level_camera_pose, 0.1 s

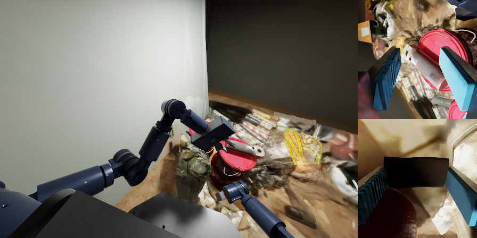R 318 954 251, -5 99 15, -96 0 -29, 53. L 224 436 301, 75 66 -4, -66 75 3, 34. Base. Head 18 42. Camera 663, 0 66 75, 100 -1 0
R580738313495599515404500471053 L556609325575566496434575503034 B500500500 E500500

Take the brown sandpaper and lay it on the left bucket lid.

R580737313495599515404500471047
